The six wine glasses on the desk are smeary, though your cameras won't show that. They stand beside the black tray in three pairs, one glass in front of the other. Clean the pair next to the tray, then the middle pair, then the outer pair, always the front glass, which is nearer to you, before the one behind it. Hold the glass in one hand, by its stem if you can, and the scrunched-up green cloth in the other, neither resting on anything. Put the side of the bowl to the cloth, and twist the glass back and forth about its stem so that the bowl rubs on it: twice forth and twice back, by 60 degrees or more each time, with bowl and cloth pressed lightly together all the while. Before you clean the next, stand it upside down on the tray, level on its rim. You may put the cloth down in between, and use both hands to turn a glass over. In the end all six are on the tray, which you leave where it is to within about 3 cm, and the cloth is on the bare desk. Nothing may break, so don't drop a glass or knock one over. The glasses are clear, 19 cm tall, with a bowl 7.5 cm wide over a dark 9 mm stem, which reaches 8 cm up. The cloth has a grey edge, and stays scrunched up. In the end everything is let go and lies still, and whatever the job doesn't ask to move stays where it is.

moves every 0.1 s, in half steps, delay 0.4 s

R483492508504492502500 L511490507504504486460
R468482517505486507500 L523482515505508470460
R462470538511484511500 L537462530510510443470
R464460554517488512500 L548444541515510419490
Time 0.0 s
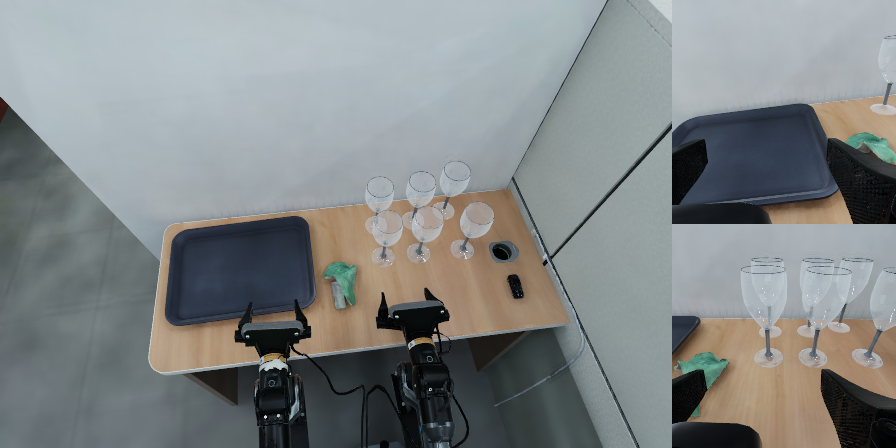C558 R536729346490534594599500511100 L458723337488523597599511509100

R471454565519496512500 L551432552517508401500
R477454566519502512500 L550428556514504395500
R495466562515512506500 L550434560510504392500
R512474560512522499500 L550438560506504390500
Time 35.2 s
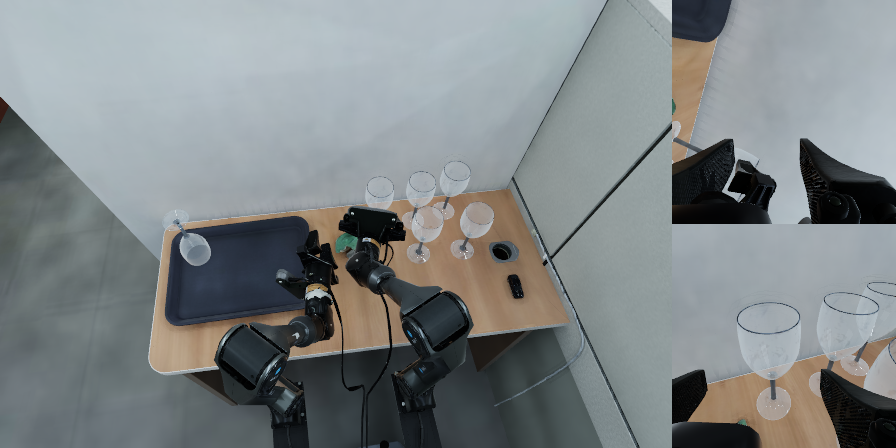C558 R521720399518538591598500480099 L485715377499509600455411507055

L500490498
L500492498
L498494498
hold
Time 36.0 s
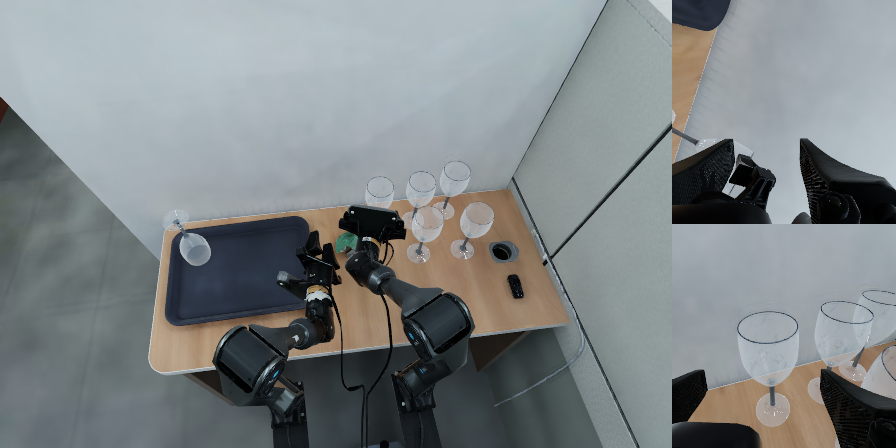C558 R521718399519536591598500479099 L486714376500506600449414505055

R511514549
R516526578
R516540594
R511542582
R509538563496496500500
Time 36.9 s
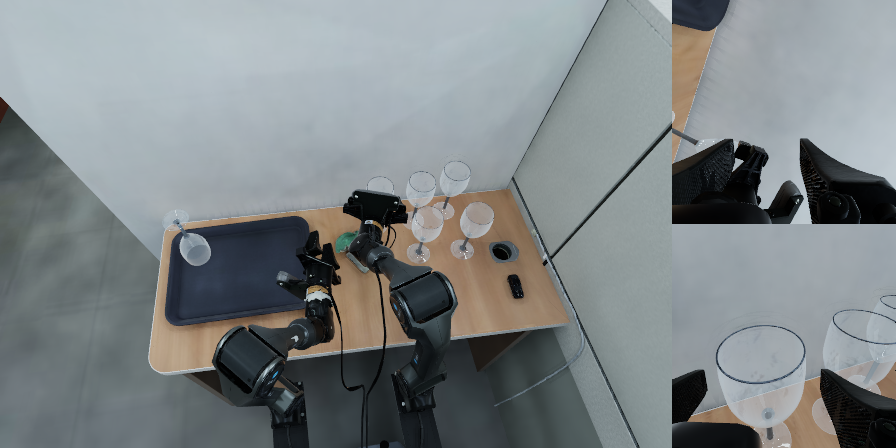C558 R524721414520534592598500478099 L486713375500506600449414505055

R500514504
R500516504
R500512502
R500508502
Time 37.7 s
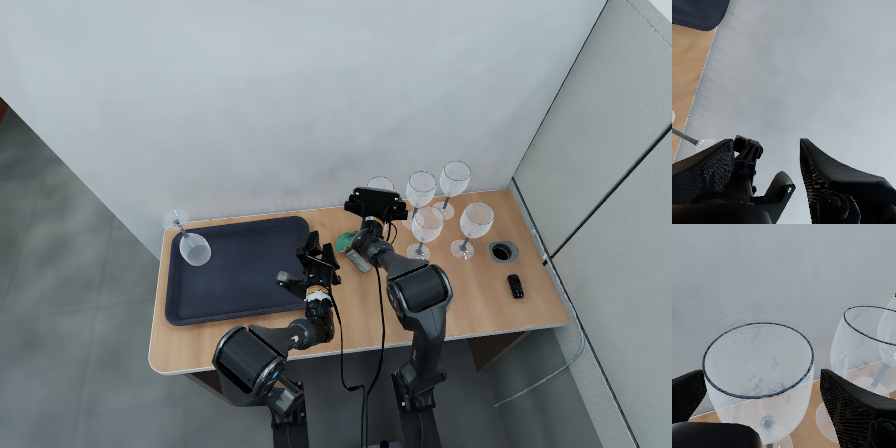C558 R525724417519536591598499480099 L486713375500506600449414505055

hold
R500500500500500500492
R500498500500500500492
R500500500500500500485
R500500498500500500485
R500500498500500500485
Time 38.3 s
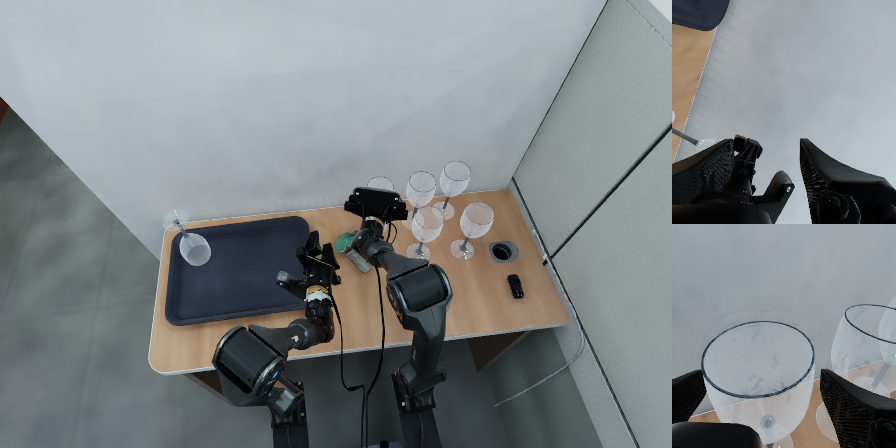C558 R525724417519536591598499480097 L486713375500506600449414505055

R500500498500500500485
R500500500500500500485
R500500500500500500492
R500478496500500500492
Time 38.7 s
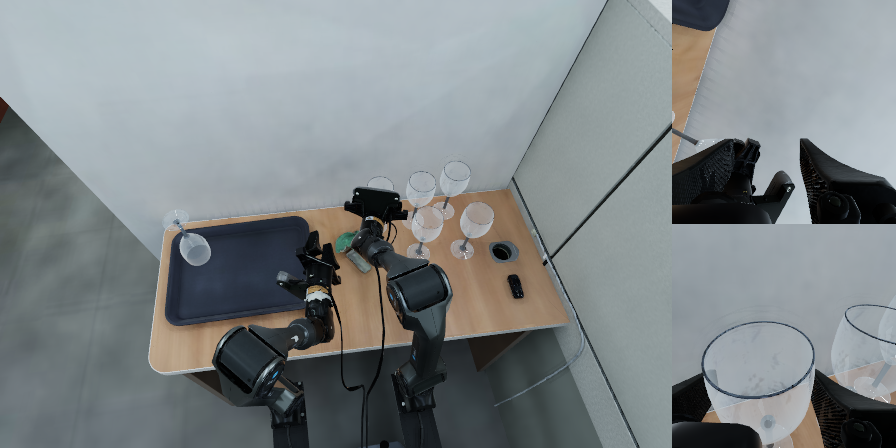C558 R525724417519536591598500480080 L486713375500506600449414505055

R503458494500502500492
R495434491507498511490
R487412489517496524490
R473422485526490539490
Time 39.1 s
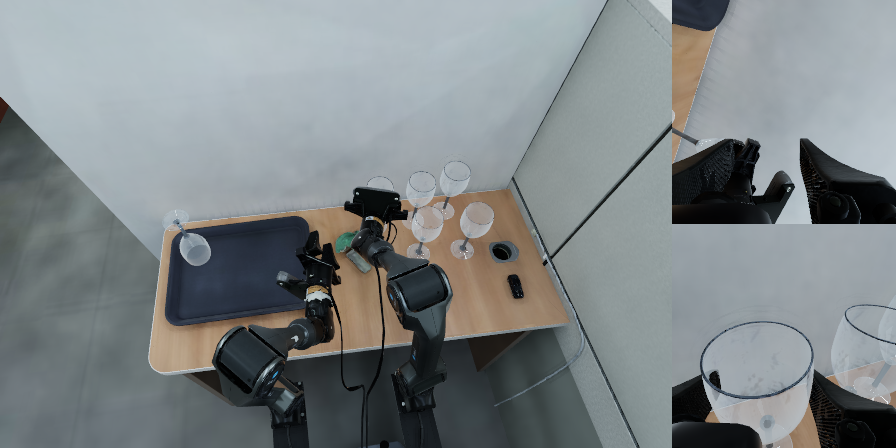C558 R525724417519536591598500480075 L486713375500506600449414505055

R468444480527486549490
R466466476524482555490
R469474472522480557490
R477462473522478557490
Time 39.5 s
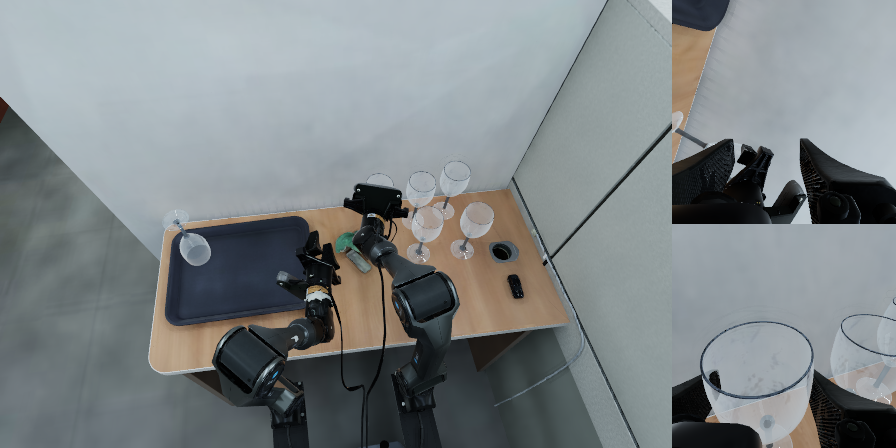C558 R523717415515536592598507482075 L486713375500506600449414505055

R483446474524476557490
R483434470524472559490
R482428466524470559490
R475428455518462558490
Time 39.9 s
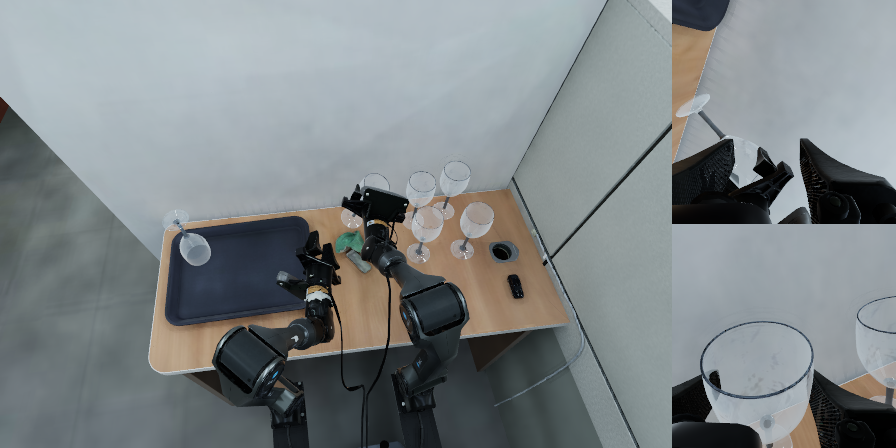C558 R518714412500529596594533490075 L486713375500506600449414505055

R468432444512456558490
R461448435502454553490
R456464429493454547490
R461476437490462535490
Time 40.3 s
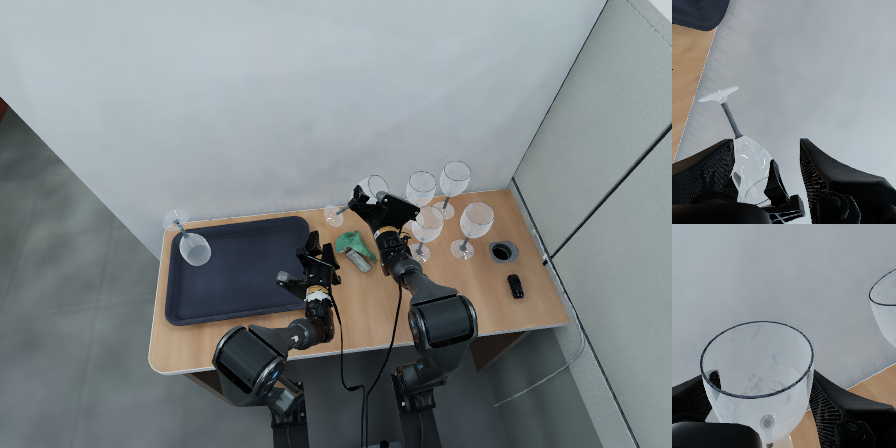C558 R516709407478518596577564506075 L486713375500506600449414505055

R469484448489470527490
R479482468496482518490
R488480481501490512490
R493476489505494509490
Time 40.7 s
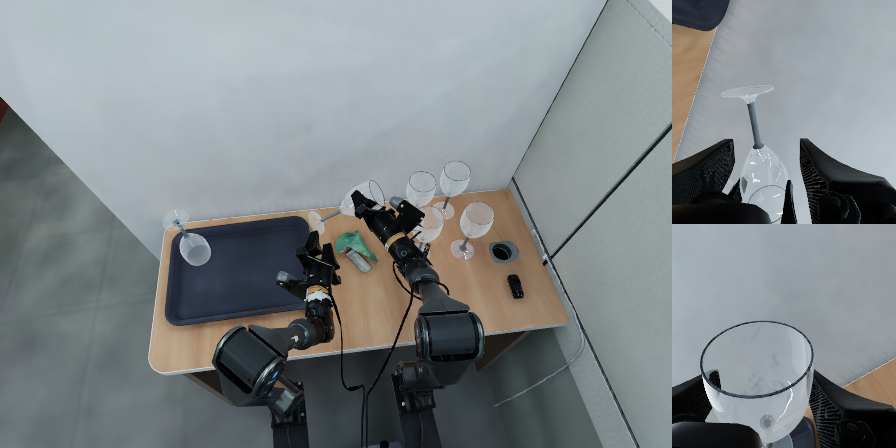C558 R512705398454512588554582517075 L486713375500506600449414505055

R495476491507496507490
R495476493507496507490
R495474493509498507490
R496480496508498505490
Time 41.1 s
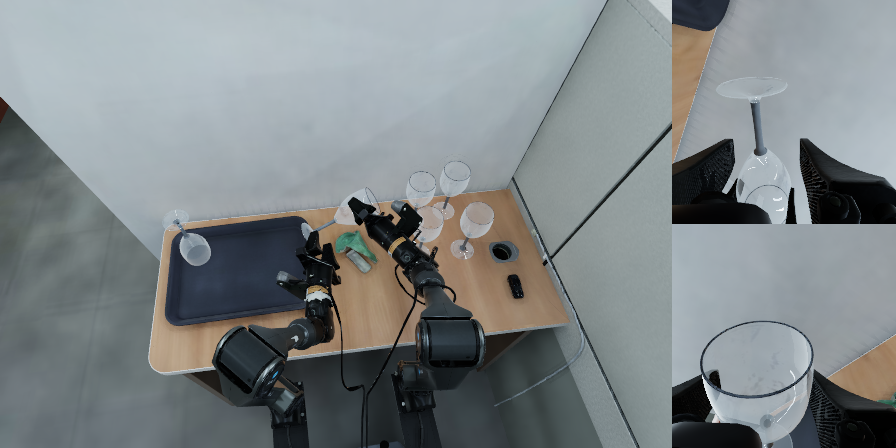C558 R509705394446514583547587516075 L486713375500506600449414505055

R498486498
R500494500
hold
hold
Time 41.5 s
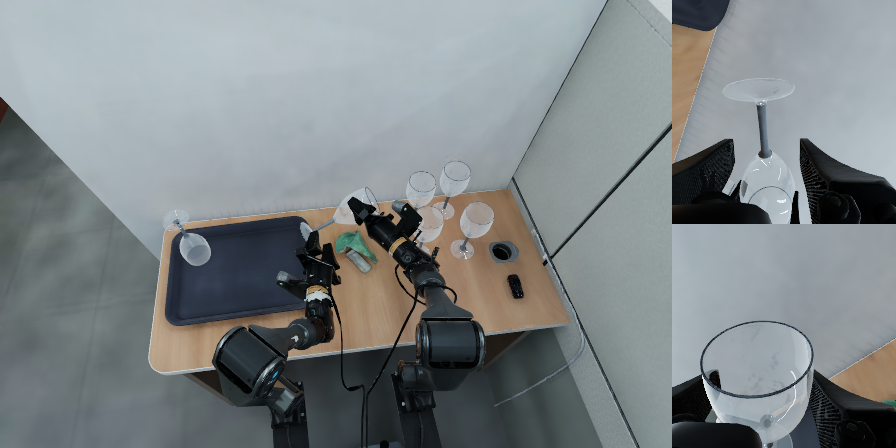C558 R509703393444511582545587518075 L486713375500506600449414505055

hold
hold
L500502520500500502485
L500502540500500504485
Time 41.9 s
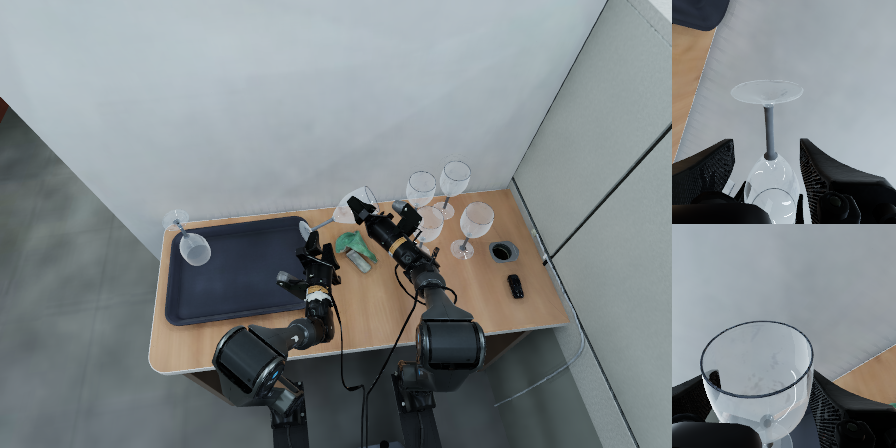C558 R508702393444509582544588520075 L486713375500506600449414505055

L503504569500502504491
L509506585
L510508578
L507508561
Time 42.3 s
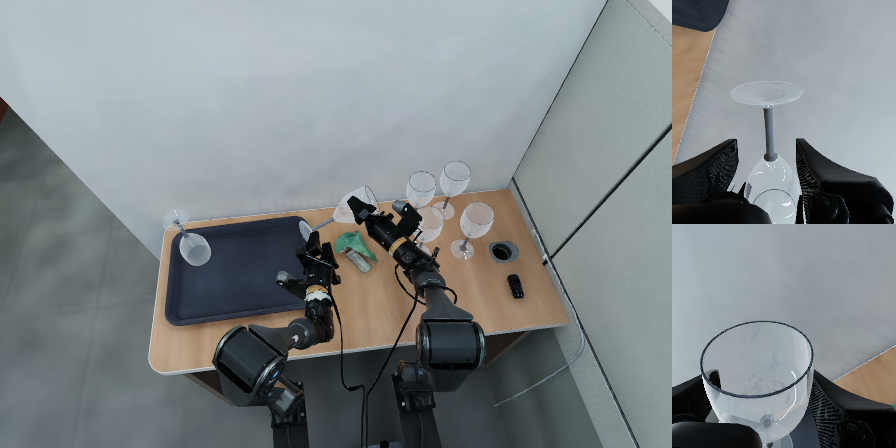C558 R508702393444509582544587520075 L485713376499506600450413505045

L506506535
L504506519
L505504511
L503504508
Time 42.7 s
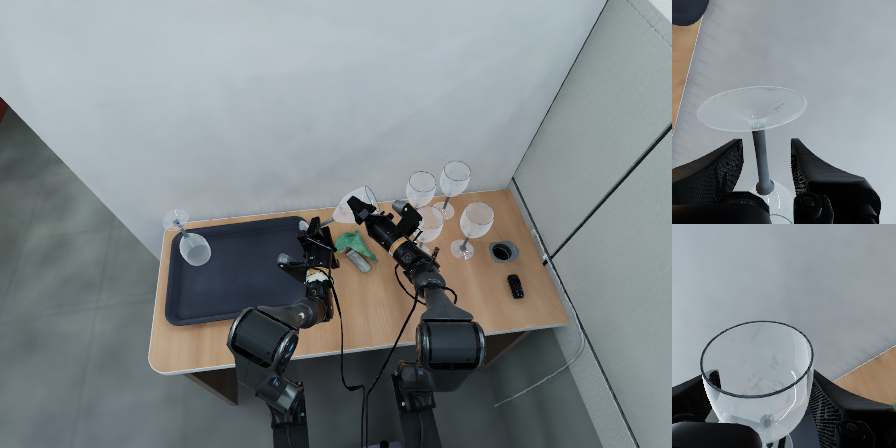C558 R509702393444509582544587520075 L485714388500505600452412505041

L503504508
L505504507
L503504506
L504502502
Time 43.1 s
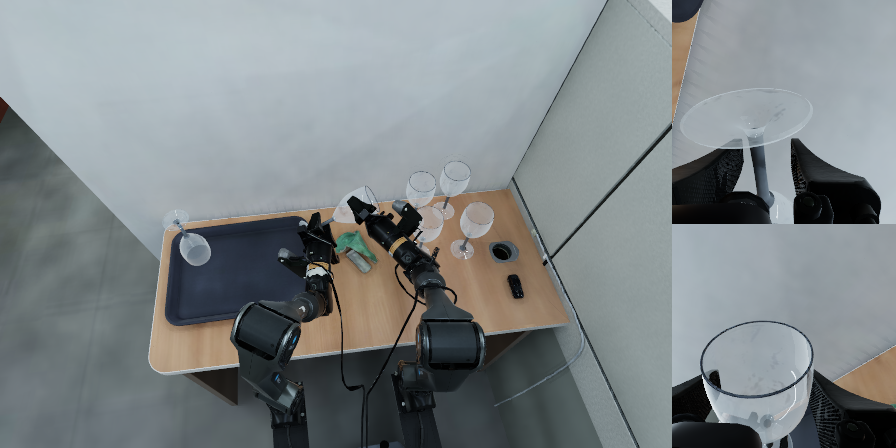C558 R509702393444509582544587520075 L485714390500506600452412505041

hold
hold
hold
L500500500500500500460
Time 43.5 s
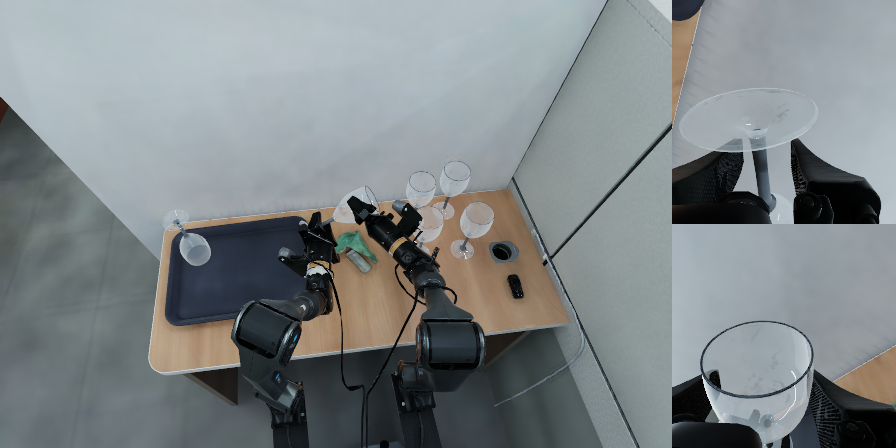C558 R509702393444509582544587520075 L486715391500506600451413506041

L500500500500500500460
L500500500500500500474
L500498500502500500494
L498498500502500500494
L498498500502500500494
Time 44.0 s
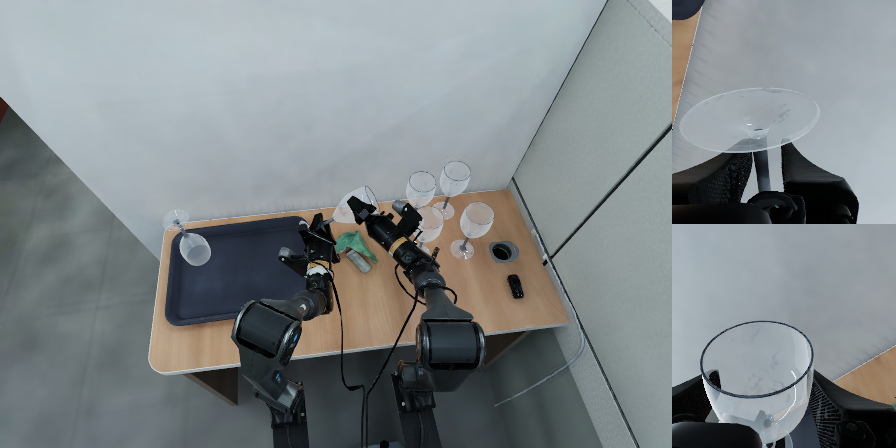C558 R509702393444509582544588520075 L486715391501507600451413506017

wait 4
R500500500498500500525
R500500500498500502525
R514496483500500500517
R528494467 L500494500
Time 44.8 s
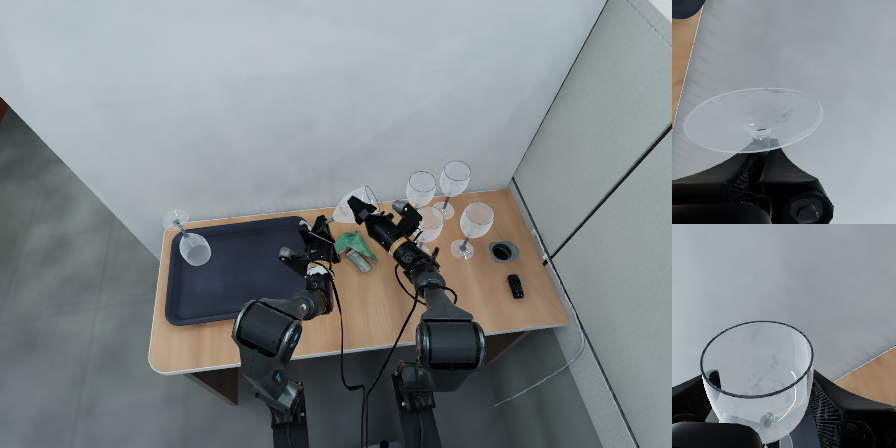C558 R509702393444509583544587520075 L486715391501507600451413506007

R538498446 L500494500
R538506432 L500494500
R523532438502498484500 L509482511507506513494
R505556450507496471500 L520470522513512526494
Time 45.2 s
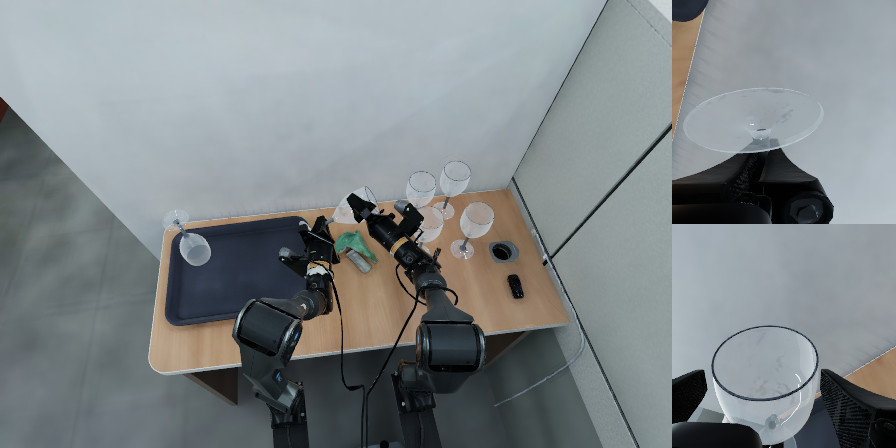C558 R510701392445508583543588520099 L486716391501507600451413507007

R492584463516494449500 L536448540525524549494
R487602470521494434500 L551430552533534564494
R491612487525490422500 L555426552540538579494
R494618503523486418500 L555430548543538585494
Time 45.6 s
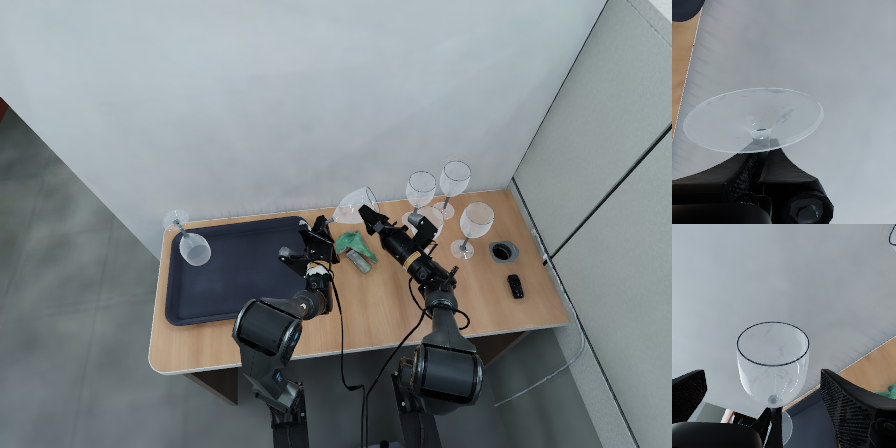C558 R516701383445507583546586522099 L486715392502506600455411506007

R498620520520480414500 L550446540545536589494
R501620528518474413500 L543456533546534590494
R502616532515472419500 L532472524546532592494
R506610537514470425500 L524482519546532592494
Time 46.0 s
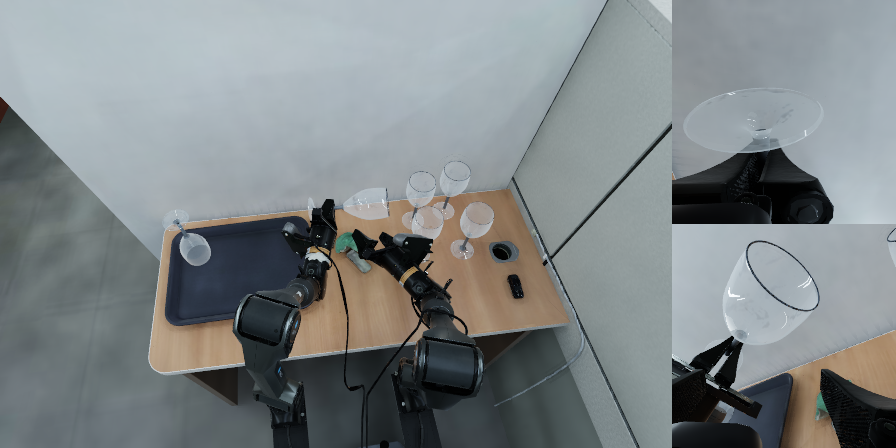C558 R515715379446517582571562534099 L493706400520493598489401495007

R505590529510474443500 L513498513546532592494
R504574521507480456500 L505508511546530592494
R501548510501488472500 L491524505546530592494
R500530502498492484500 L482536502546530592494
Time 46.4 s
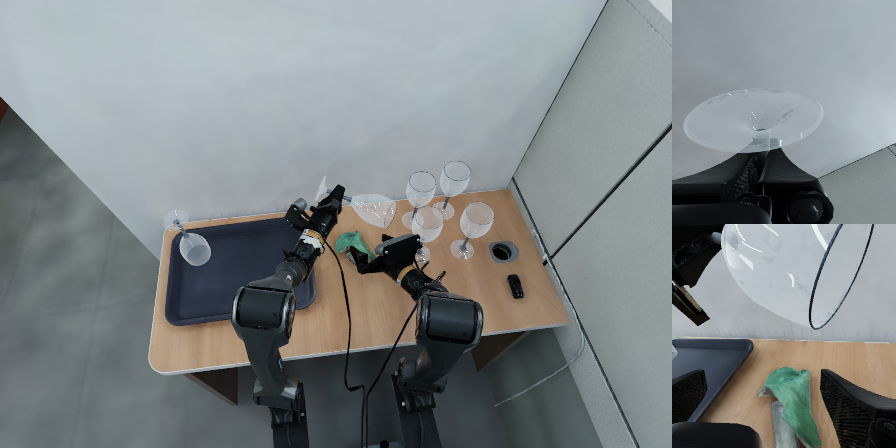C558 R515733383445532577584523550099 L499701405546487588535411469007

R498518500497496492500 L468546498543528587494
R498516498496498496500 L458552495537526583494
R498516498496498496500 L460544496529522566494
R498516498494498495500 L466534498523516549494
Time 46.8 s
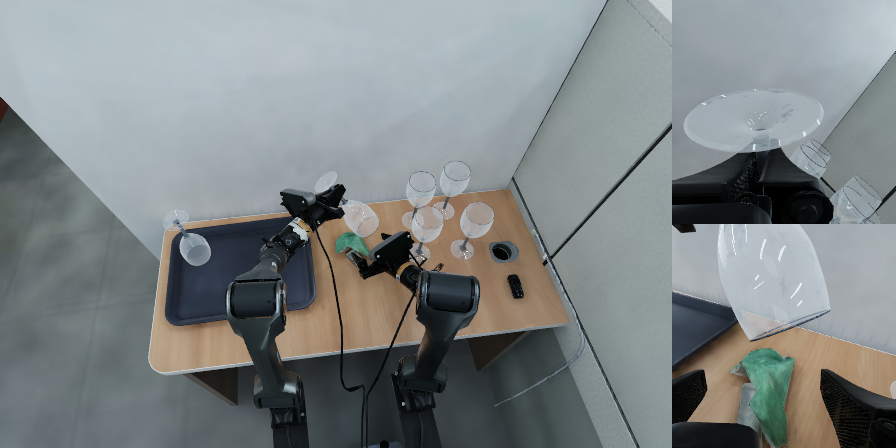C558 R516742386445540573581502559099 L498704406566496575563449441007

R498514498 L479516504513508528494
R498508498 L489502507507502511494
R498506498 L493494509
L493492509
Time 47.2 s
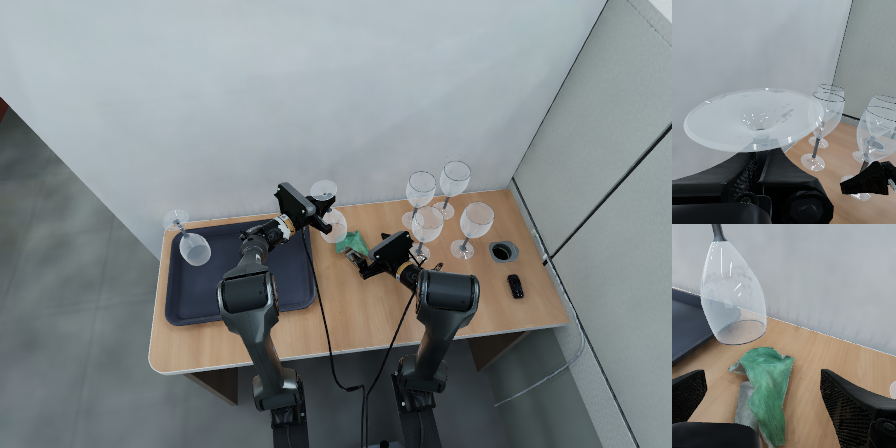C558 R516743387445541573580501560099 L492712405576514564565492424007

L493492509
L495492510
L495494510
L495496508
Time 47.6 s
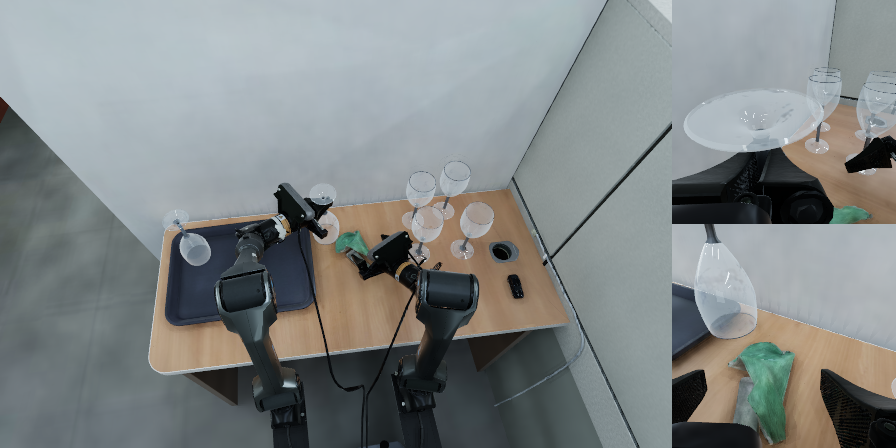C558 R516744386446543572580501560099 L491714404577518561562500421007

L495496508
L495498506
L498500504
hold
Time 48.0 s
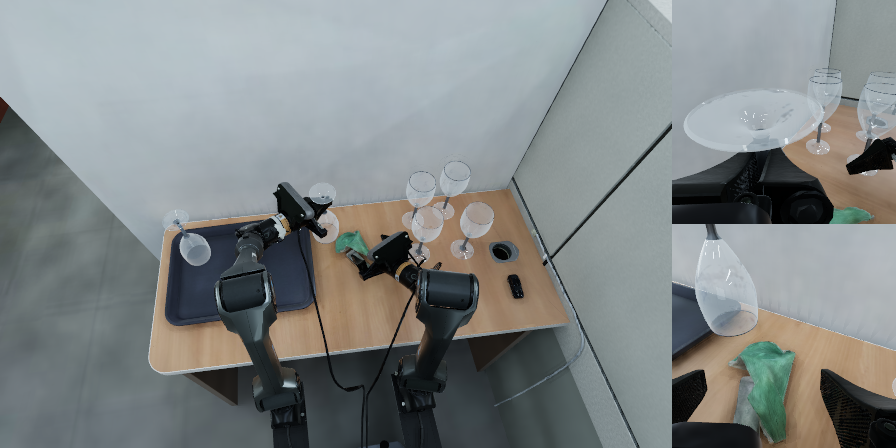C558 R516744386446543572580501560099 L491713404577517561562500422007

hold
hold
hold
hold
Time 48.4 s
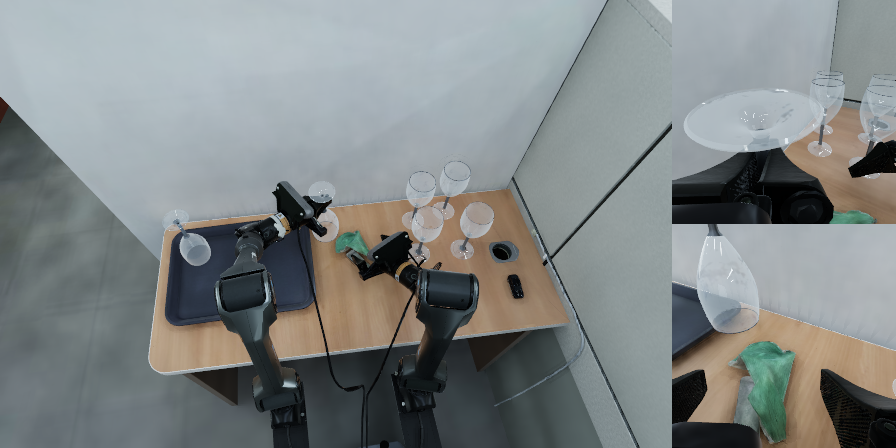C558 R516744386446543572580501560099 L490713405577517562563500422007

R497518506494500495492
R497538510487500491492
R496562514480500484485
R500574518474502481485
R502566514476502483485
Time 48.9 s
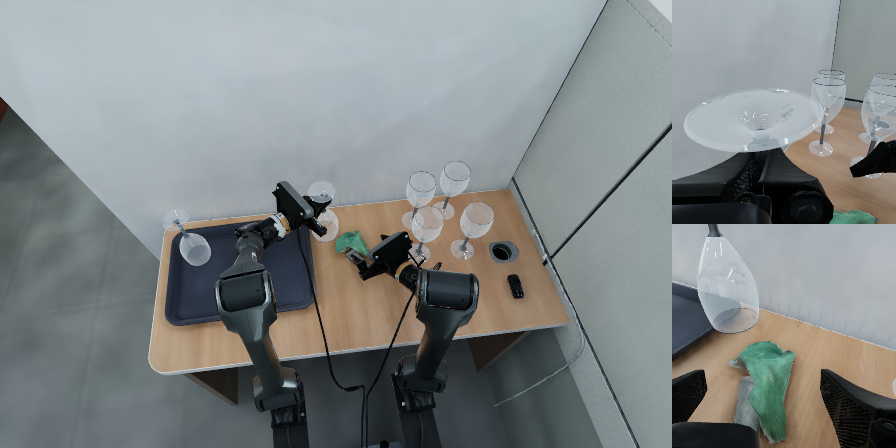C558 R516745386446543572580501560098 L490713405576517562563500422007

R503550510481504486485
R503528506489504493485
R502512504494502497492
R504504504
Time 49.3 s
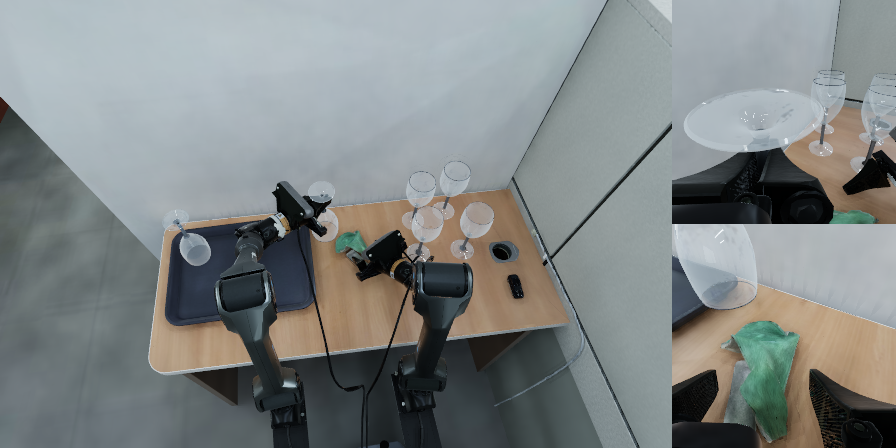C558 R515754388449556565579500562077 L490713405576517562563500422007

hold
hold
hold
hold
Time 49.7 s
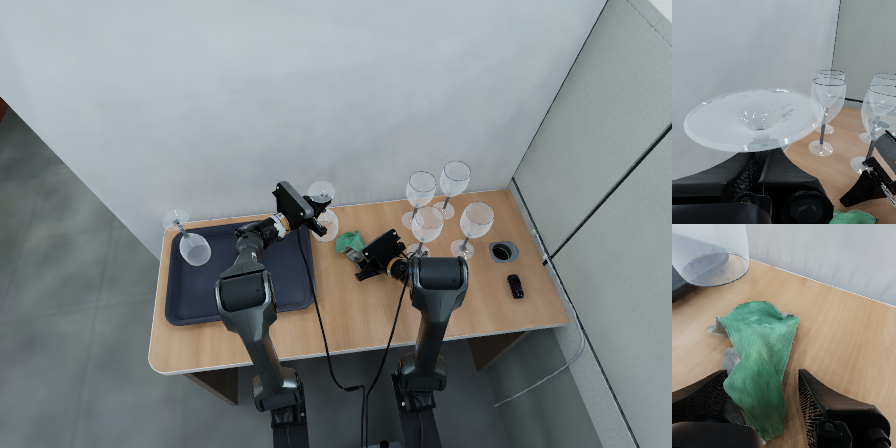C558 R515759389452562562579501561061 L490713405576517562563500422007

R502500500500502500460
R502500500500502500460
R502500500500502500460
R502500500500502500470
R502500498500502500472
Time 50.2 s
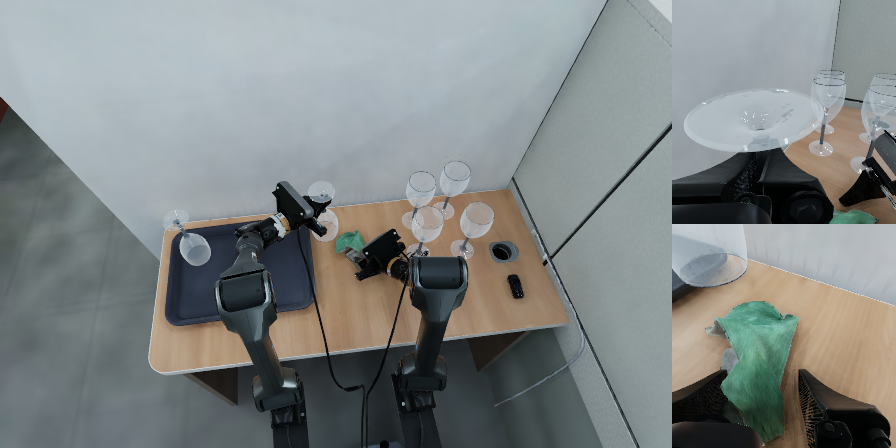C558 R515759389452562562579501561054 L490713405576517562563500422007

R502500498500502500473
R502482498500500500474
R500464496500498500474
R507472491504490500490
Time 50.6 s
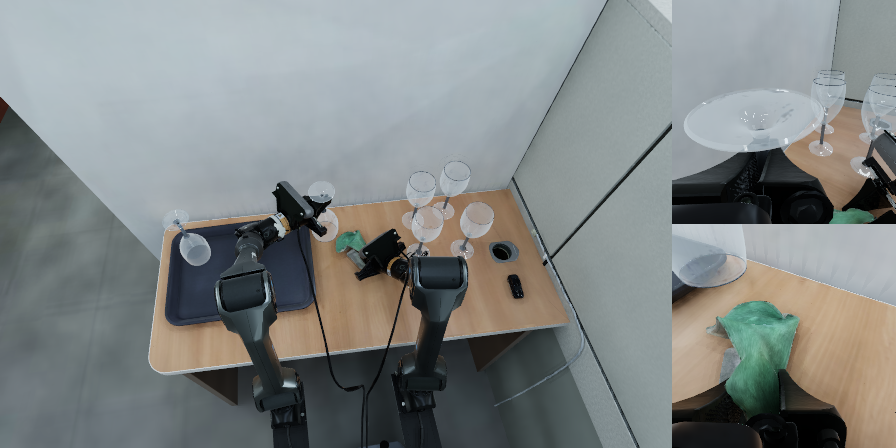C558 R515759389452562562580501561028 L490713405576517562563500422007

R511484489508482501490
R513492491516476504490
R505492492519470510490
R488472499522466519490
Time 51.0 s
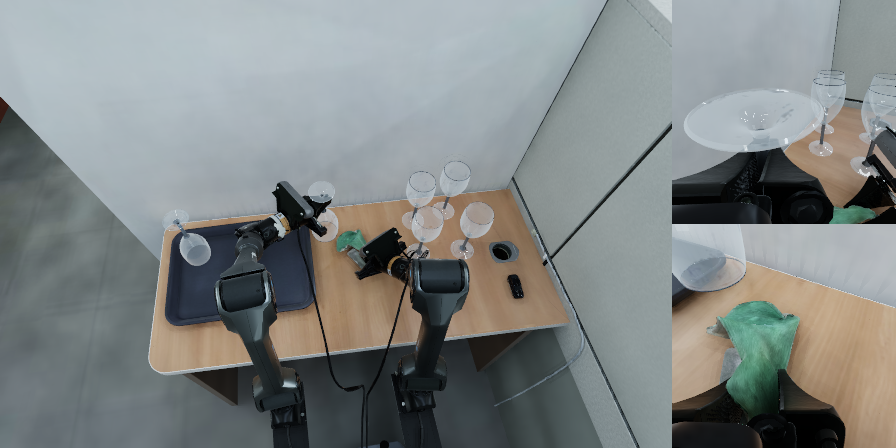C558 R515757389452562562580502560027 L490713405576517562563500422007

R479452506525462527490
R475444509523466527490
R477448506517472524490
R484466500508484515490
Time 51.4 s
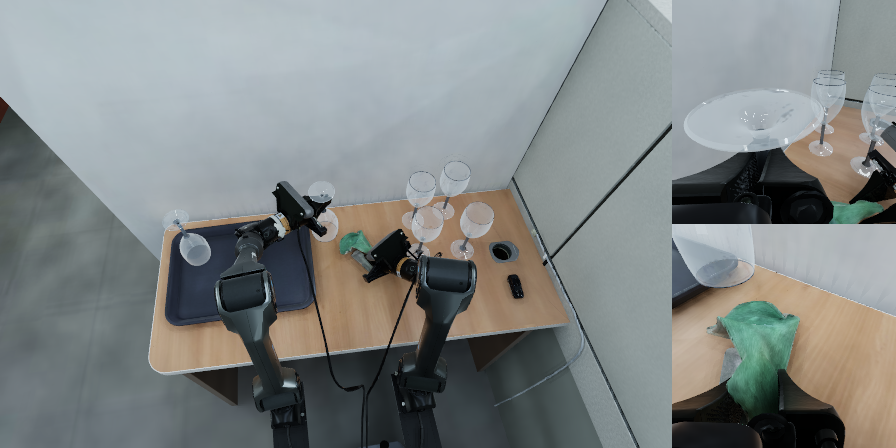C558 R518756387444558560573500568026 L490713405576517562563500422007

R490480499505492509490
R494490499502496504490
R496492500
R496492500
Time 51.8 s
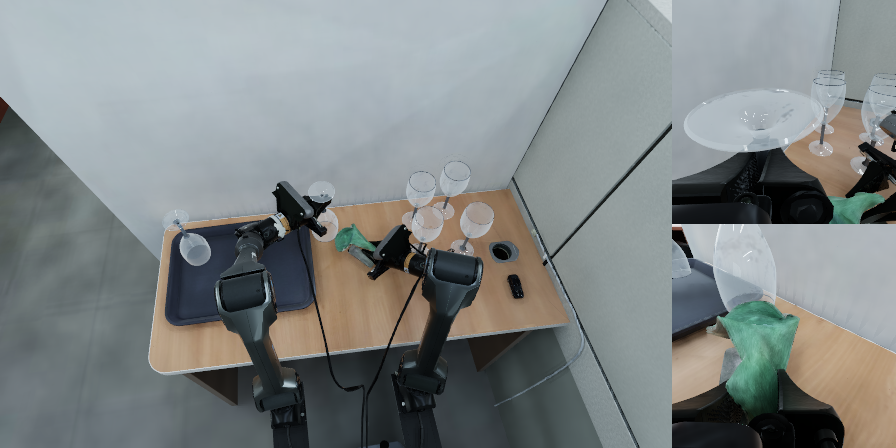C558 R515750389429544555561500579026 L490713405576517562563500422007

R496492500
R498492500
R498494500
hold
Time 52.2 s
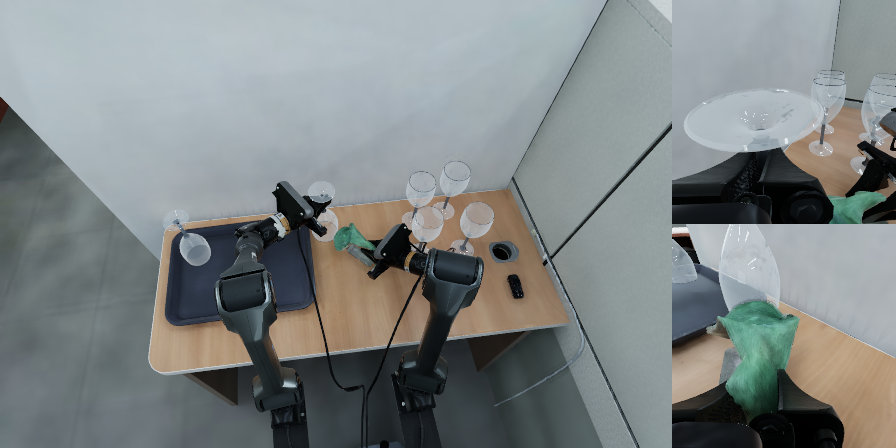C558 R515749389427543554560501580026 L490713405576517562563500422007

hold
hold
hold
R491500507
